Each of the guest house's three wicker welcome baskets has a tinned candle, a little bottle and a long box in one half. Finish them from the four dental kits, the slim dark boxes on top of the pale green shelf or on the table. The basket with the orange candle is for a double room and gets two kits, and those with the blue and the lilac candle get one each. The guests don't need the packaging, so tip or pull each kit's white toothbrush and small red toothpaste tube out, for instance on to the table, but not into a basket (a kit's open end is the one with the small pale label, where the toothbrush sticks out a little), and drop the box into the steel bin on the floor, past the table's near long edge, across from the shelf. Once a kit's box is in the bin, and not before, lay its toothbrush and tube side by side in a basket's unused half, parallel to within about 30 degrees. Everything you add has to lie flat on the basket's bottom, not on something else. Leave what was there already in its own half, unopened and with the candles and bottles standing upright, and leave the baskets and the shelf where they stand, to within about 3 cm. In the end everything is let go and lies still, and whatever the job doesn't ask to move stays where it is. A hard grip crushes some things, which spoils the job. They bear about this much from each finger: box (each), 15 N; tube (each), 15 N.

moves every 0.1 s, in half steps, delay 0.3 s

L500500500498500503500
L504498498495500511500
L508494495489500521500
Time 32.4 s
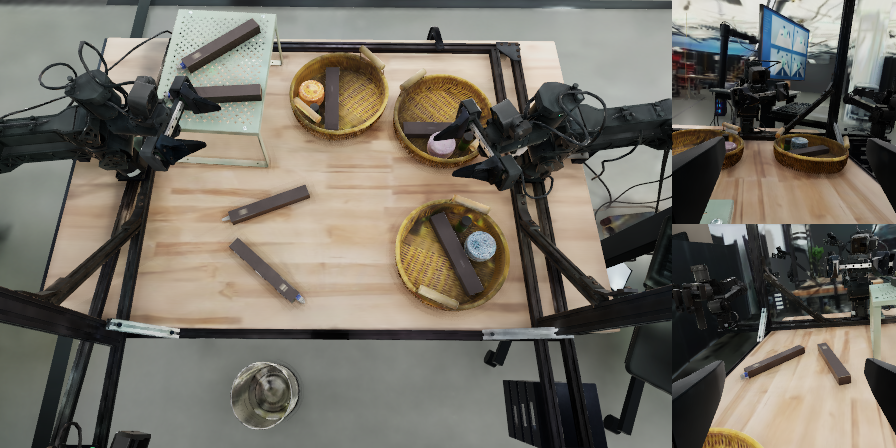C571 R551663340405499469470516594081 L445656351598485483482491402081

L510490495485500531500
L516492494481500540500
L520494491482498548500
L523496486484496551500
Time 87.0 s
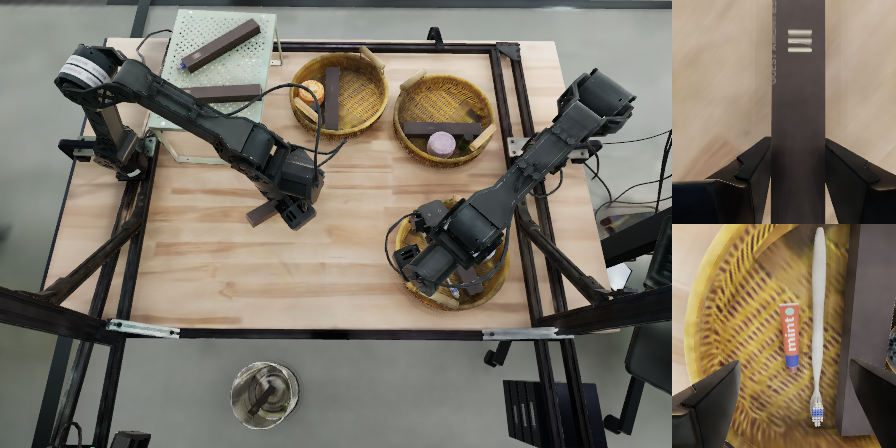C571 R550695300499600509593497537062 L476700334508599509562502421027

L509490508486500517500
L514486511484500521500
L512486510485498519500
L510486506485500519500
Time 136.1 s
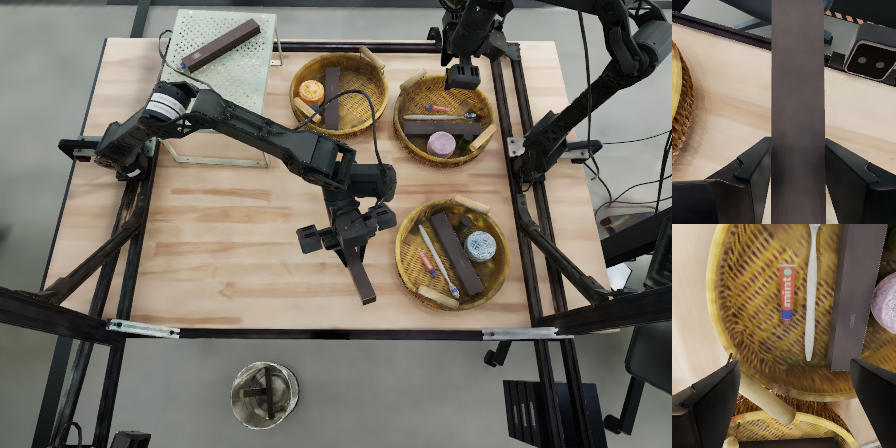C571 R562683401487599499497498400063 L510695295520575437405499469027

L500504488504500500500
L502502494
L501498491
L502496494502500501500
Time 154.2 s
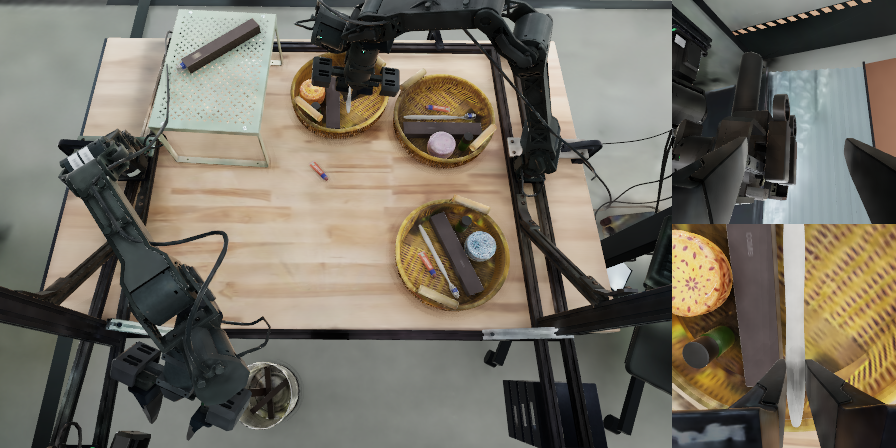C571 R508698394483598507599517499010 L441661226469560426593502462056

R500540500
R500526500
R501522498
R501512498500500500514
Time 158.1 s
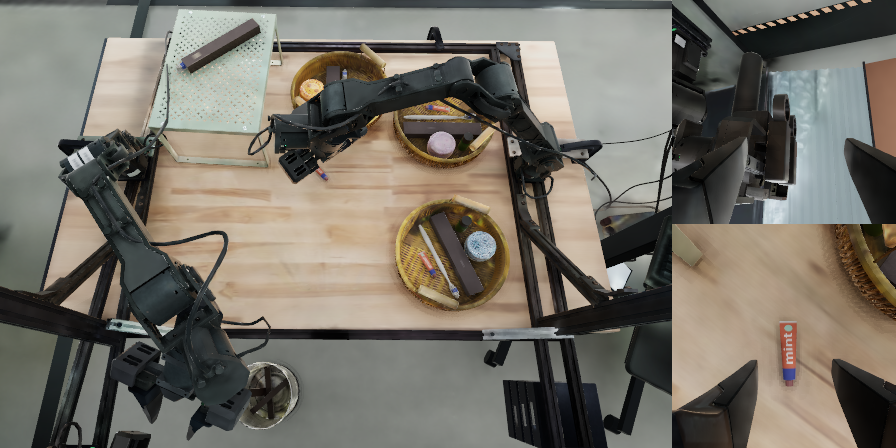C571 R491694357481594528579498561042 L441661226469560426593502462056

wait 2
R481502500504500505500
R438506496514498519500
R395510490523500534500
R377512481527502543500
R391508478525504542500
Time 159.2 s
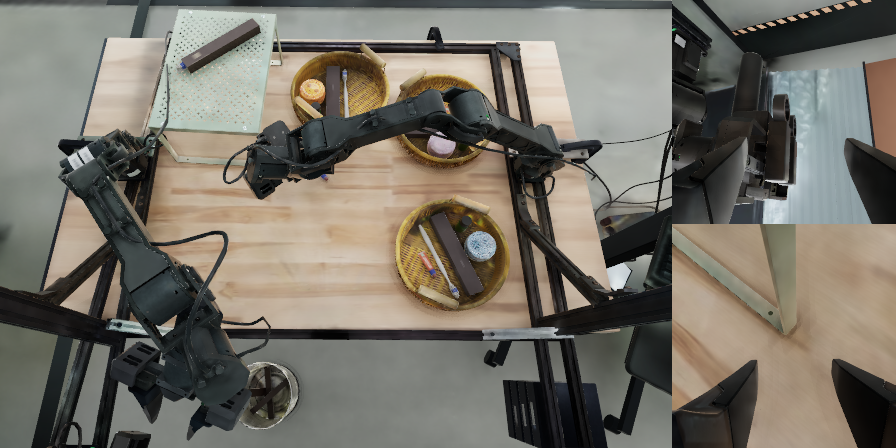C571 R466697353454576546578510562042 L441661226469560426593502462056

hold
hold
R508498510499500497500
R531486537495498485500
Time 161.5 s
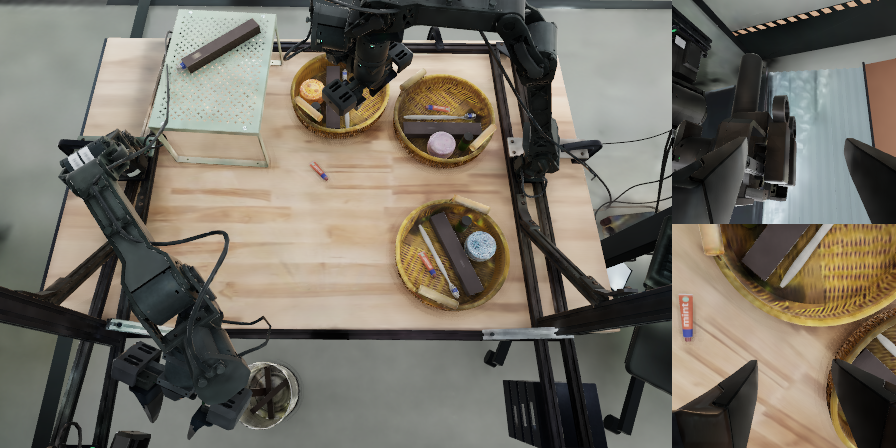C571 R516674378497600507576498565042 L442662227470561426592500462056

L518510516499506483500
L520514520500506481500
L525512523501508479500
L526516526502510478500
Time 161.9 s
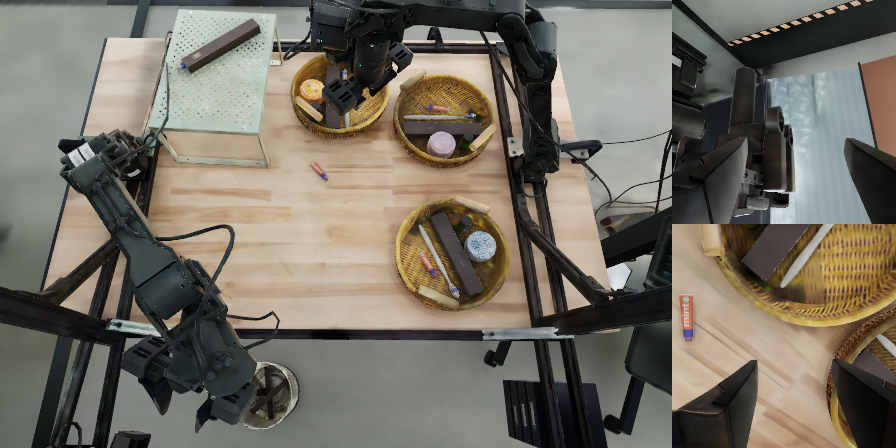C571 R516674378497600507576498565042 L445663229473563427591492459056

L527516529503510473500
L529518533504510472500
L530518535504512472500
L532520539505514470500
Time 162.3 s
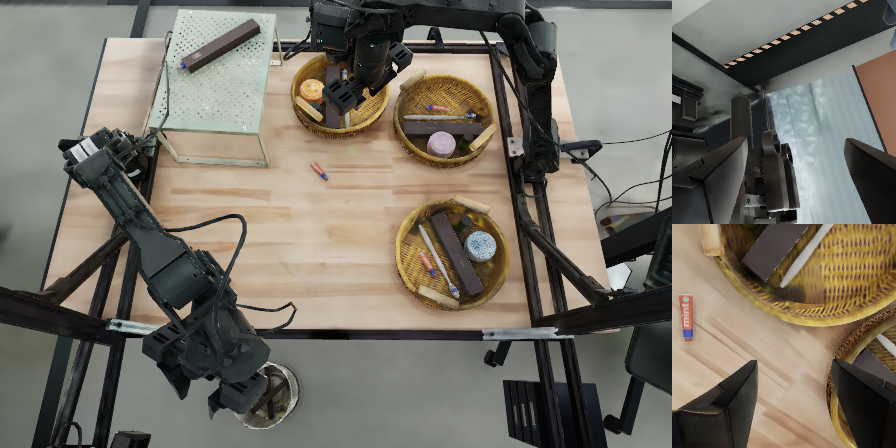C571 R516674378497600507576498565042 L450666235478568430586479453056

L531520541506516468500
L533520545506516468500
L533522549509518468500
L530524553510520469500
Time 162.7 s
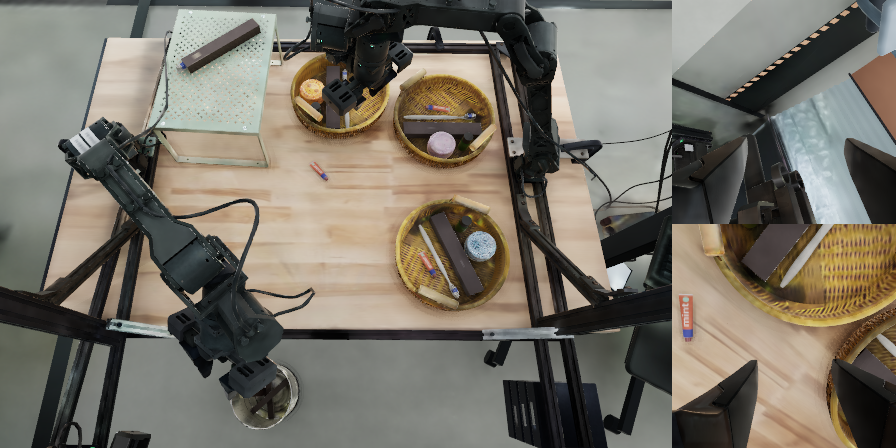C571 R516674378497600507576498565042 L456670242486573434574463444056

L529524554512522467500
L530524557513524468500
L531522560514526466500
L528524563516528467500
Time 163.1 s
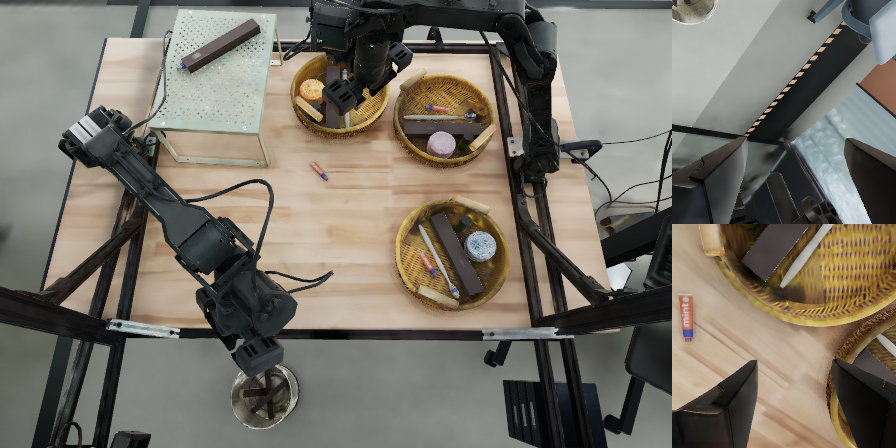C571 R516674378497600507576498565042 L462675253494580440556453432056

L525526566517528470500
L522526569518530471500
L521524571520530472500
L519524571522532473500
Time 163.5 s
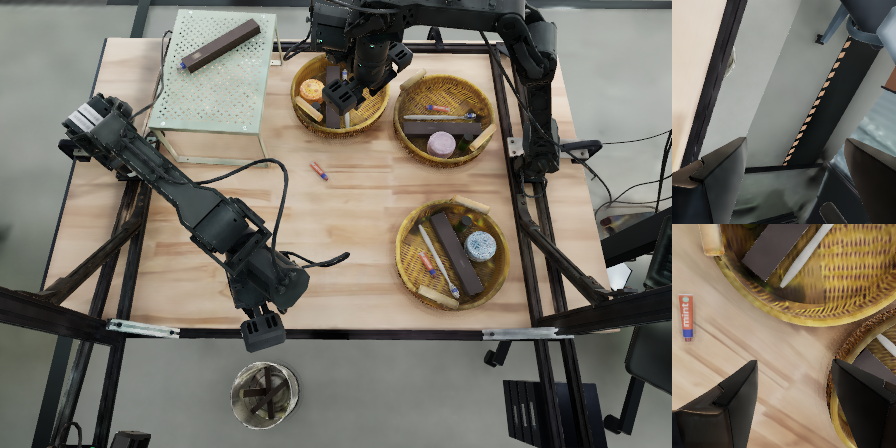C571 R516674378497600507576498565042 L468679265501586449531451418056

L516522572522534473500
L514524575522536476500
L511522576523538479500
L509520575523538482500
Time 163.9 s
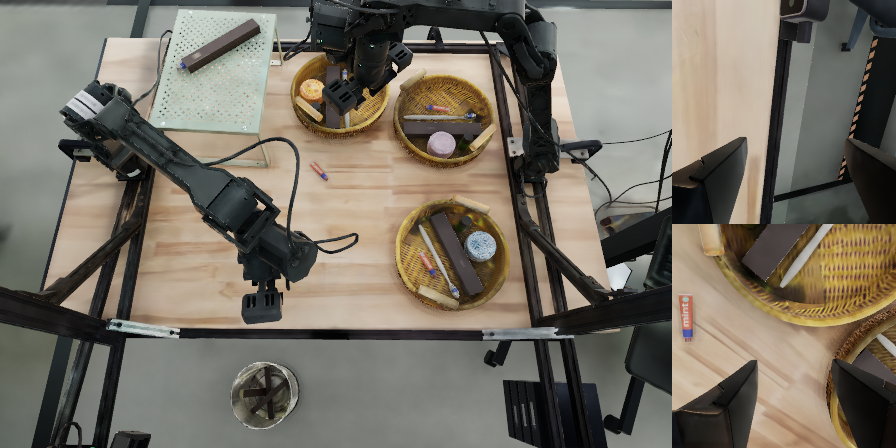C571 R516674378497600507576498565042 L472684280507592460503460408056

L505520574525538483500
L504520576526538486500
L499518575525540487500
L497518576525540490500
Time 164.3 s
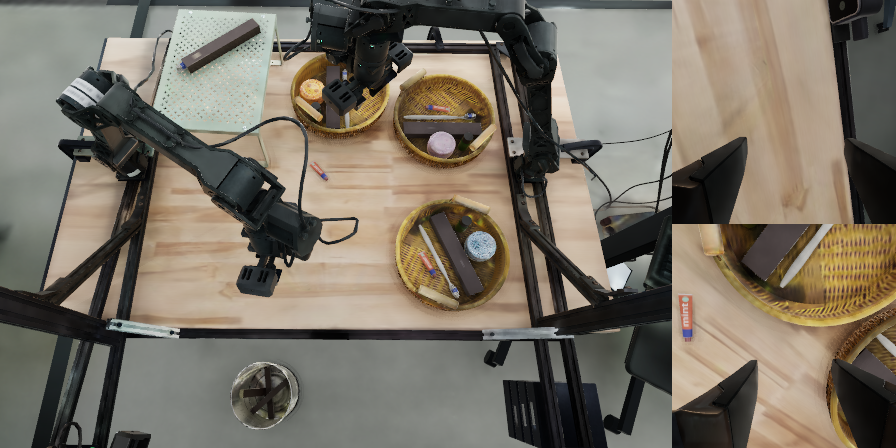C571 R516674378497600507576498565042 L474688295510596472473476407056

L494516572524540492500
L493514571525540495500
L490514572524540496500
L488514571523538498500
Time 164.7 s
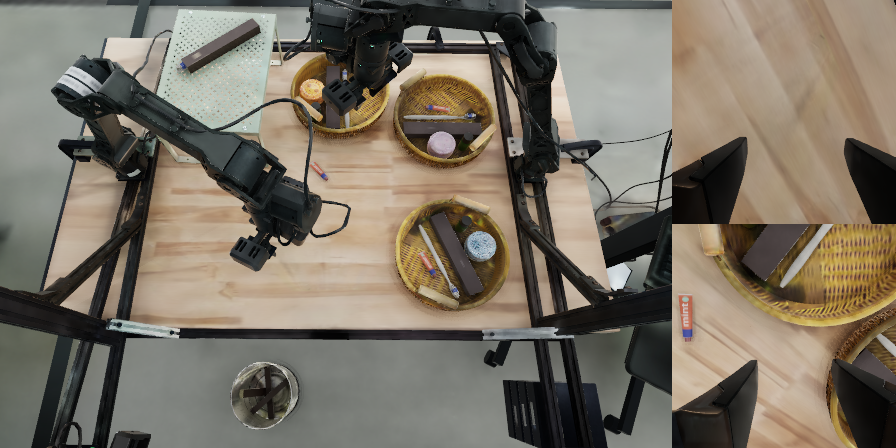C571 R516674378497600507576498565042 L473691310511598486447494416056

L486512567522538500500
L484510563522538502500
L485510561521538504500
L481510559520536506500
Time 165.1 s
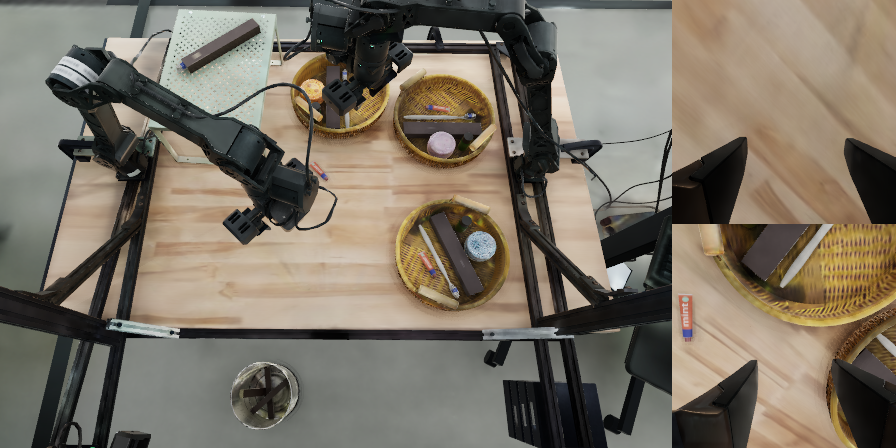C571 R516674378497600507576498565042 L471694324510599498426506433056

L481508556517534506500
L481506552516534508500
L480508549516532508500
L480506546515530510500
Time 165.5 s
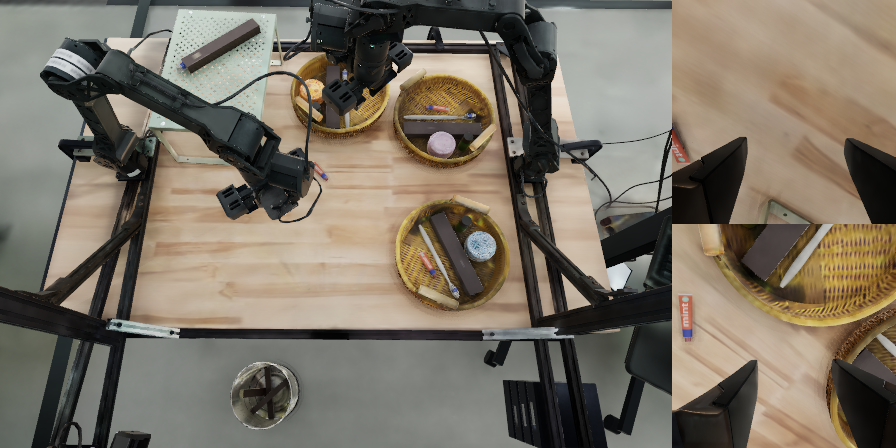C571 R516674378497600507576498565042 L468696336507599509411511455056

L480506542513528509500
L481504538513526509500
L482504536512524510500
L484502533511522509500
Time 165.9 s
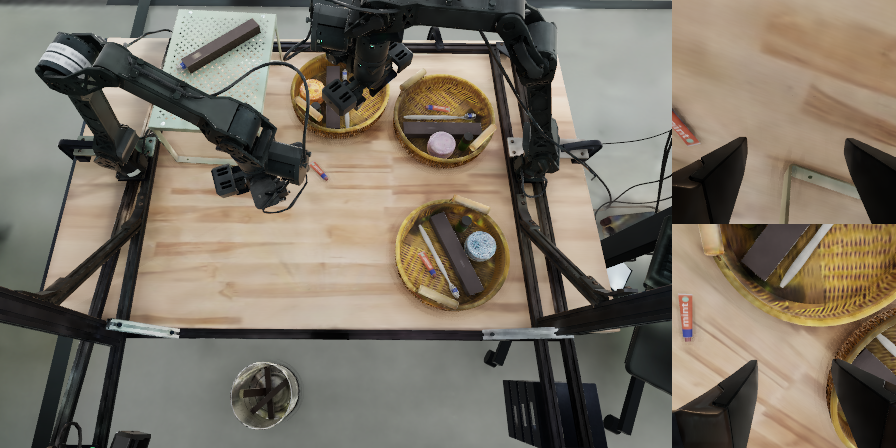C571 R516674378497600507576498565042 L464697345504598518403508476056

L483502530509520508500
L484502525507518507500
L489502521506516506500
L491502518505514508500
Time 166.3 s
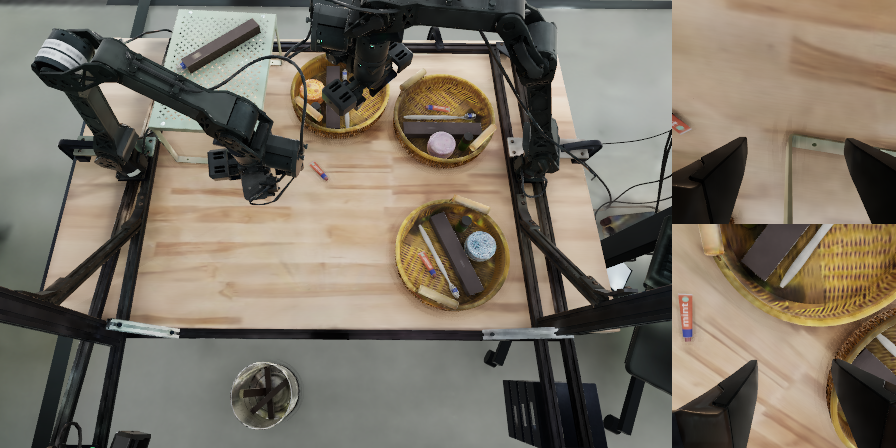C571 R516674378497600507576498565042 L460697352501597524400503492056

L491502513504510505500
L492500509502506504500
L497500505
hold
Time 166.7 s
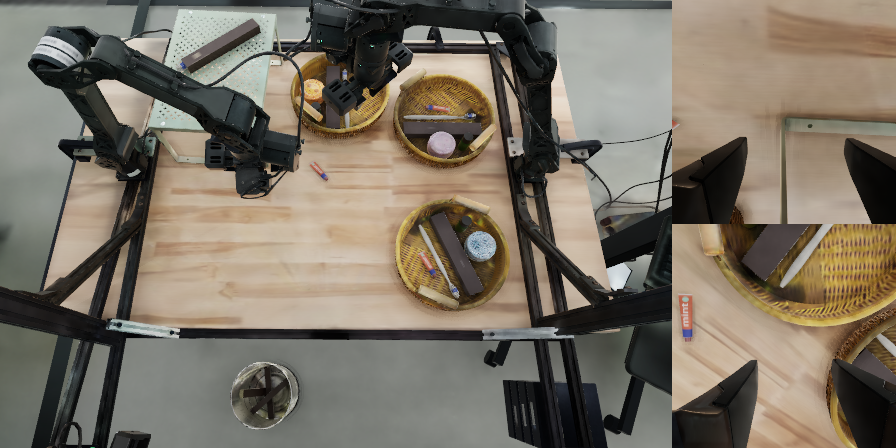C571 R516674378497600507576498565042 L459698355499596527400499502056

hold
hold
hold
hold
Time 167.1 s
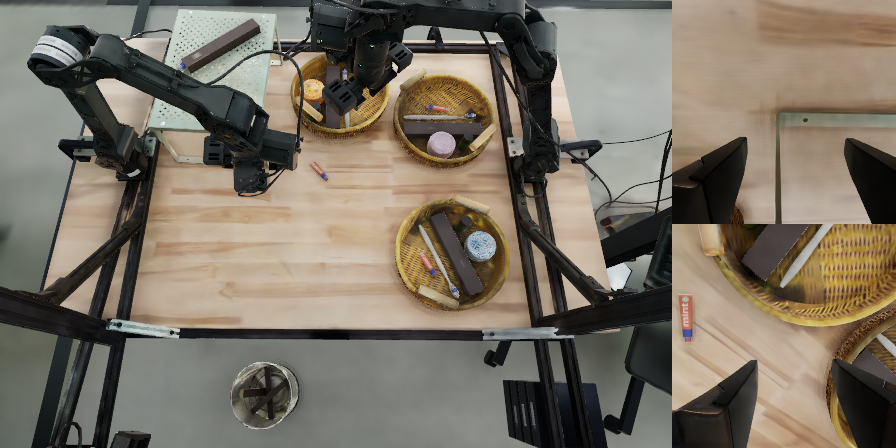C571 R516674378497600507576498565042 L458697356499596528400498503056

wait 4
R507500530500508500500
R527500595500528500500
R551500647500544500500
R551500625499538502500
R527500558500518500500
R505498510
hold
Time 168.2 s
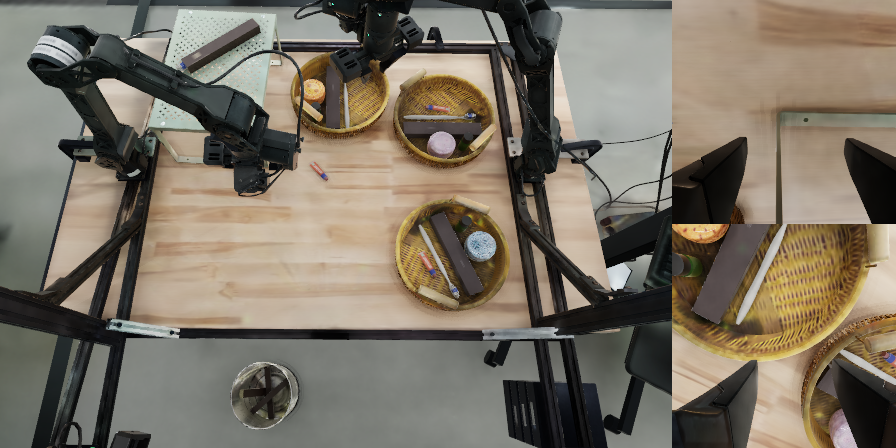C571 R524675400499600507589498545042 L458697356499596528400498503056

hold
hold
hold
hold
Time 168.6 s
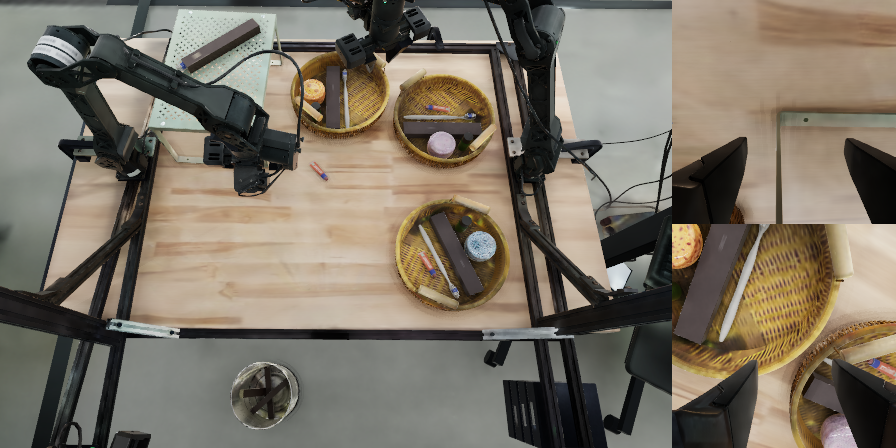C571 R524674401499600507589498545042 L458697356499596528400498503056

hold
L506500499499494497500
L509502496497486493500
L516500494498478489500
L521500492494472487500
L527500491492466486500
L530500491492458483500
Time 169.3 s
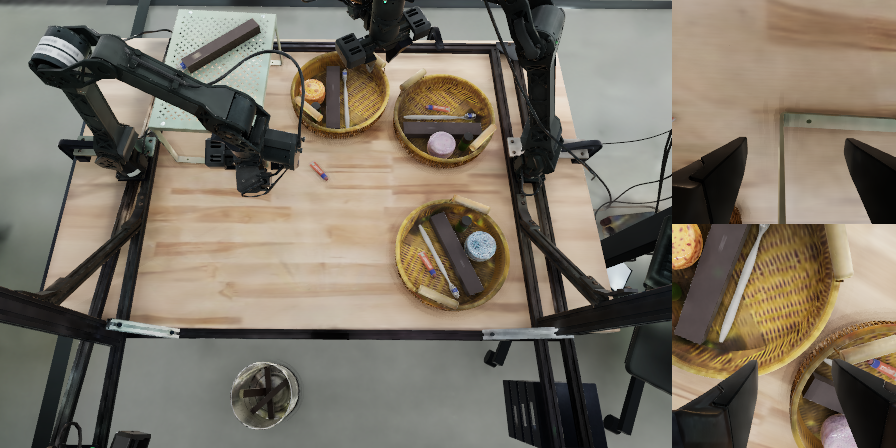C571 R524674401499600507589498545042 L460698356500596527400502495056

L534500488490454482500
L537500486489450481500
L539500487489448481500
L542500486487446480500
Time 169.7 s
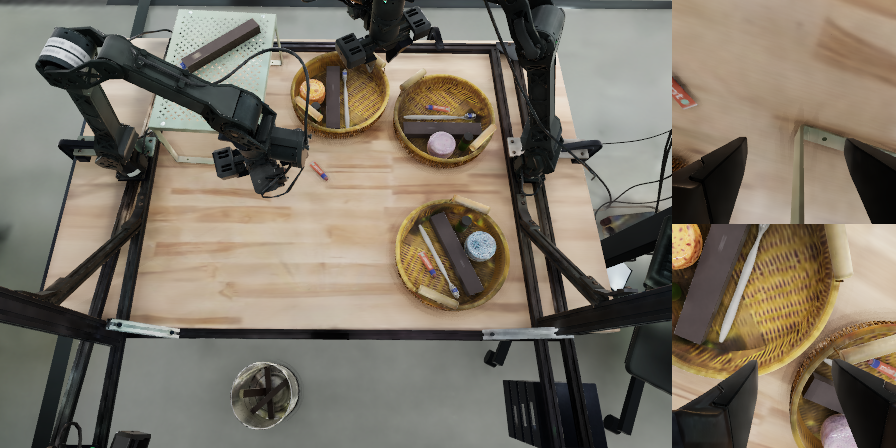C571 R524674401499600507589498545042 L466698353505597523408513464056

L544500487486444481500
L544500487484442480500
L544498487484442480500
L544500487483444482500
